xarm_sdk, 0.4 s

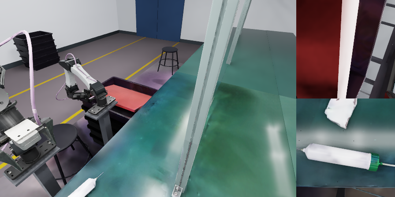R 275 -271 304, 46 1 -89, 1 -100 -1, 90. L -304 435 -109, 27 89 -37, -8 41 91, 49. Camera 673 -362 678, -40 72 -57, 87 49 1
right.set_servo_cartesian([275.5, -271.0, 303.6, -179.7, -27.2, 0.3])
right.set_gripper_position(850)
left.set_servo_cartesian([-303.7, 435.2, -108.6, 112.2, 10.3, 167.6])
left.set_gripper_position(468)

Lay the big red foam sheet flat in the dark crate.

right.set_servo_cartesian([275.6, -271.0, 303.7, -179.7, -27.2, 0.3])
left.set_servo_cartesian([-313.5, 436.1, -122.9, 131.9, 9.9, 168.9])
left.set_gripper_position(588)
